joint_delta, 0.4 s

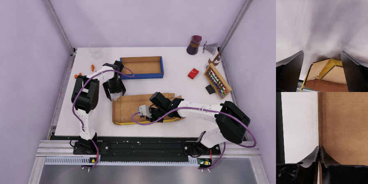R joints 54 84 44 -22 -19 -35, 148 -34 44, -3 58 -81, 100 7 1, 3. L joints -19 115 82 -58 -6 -42, 320 191 19, 3 10 -99, 39 -92 -8, 73. Camera -179 25 966, 49 2 -87, 1 -100 -2

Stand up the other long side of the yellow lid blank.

R495512498522531519497 L481428445486501469500
